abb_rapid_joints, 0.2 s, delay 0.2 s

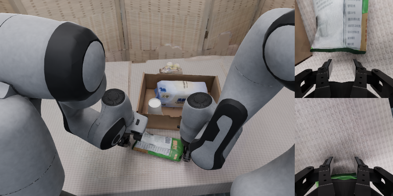R joints -4 7 21 -169 -30 175 113, 274 -115 22, -1 0 -100, -93 36 0, 40. L joints -22 12 6 -163 17 185 33, 361 115 27, 16 -5 -99, -92 36 -16, 40. Camera -112 44 825, 65 -2 -76, -7 -100 -3
T_ROB_R: MoveAbsJ [-3.6,6.8,21.3,-169.5,-29.6,175.0,113.3], vmax, fine, tool0;
T_ROB_R: g_MoveTo 40.3;
T_ROB_L: MoveAbsJ [-22.4,11.9,5.7,-163.4,16.7,184.9,33.0], vmax, fine, tool0;
T_ROB_L: g_MoveTo 39.6;

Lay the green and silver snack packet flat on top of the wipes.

T_ROB_R: g_MoveTo 40.2;
T_ROB_L: MoveAbsJ [-22.9,12.4,6.0,-163.2,18.8,185.3,30.2], vmax, fine, tool0;
